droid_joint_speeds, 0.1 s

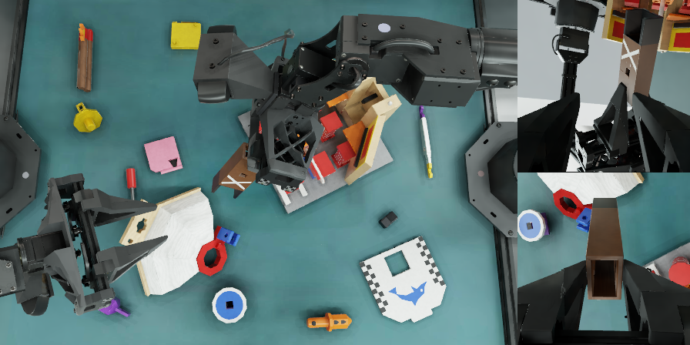R joints -5 6 -3 17 63 -3, -19 5 231, -25 40 -88, 95 -7 -30, 23. L joints -46 -20 44 74 57 67, -108 133 231, 27 -85 -45, 92 37 -16, 37. Camera -158 14 784, 21 -3 -98, 0 -100 3

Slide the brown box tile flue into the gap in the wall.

[-0.23, -0.20, 0.03, -0.36, 0.62, 0.98, 1.00, 0.04, 0.00, 0.01, 0.01, -0.04, 0.00, 0.48]
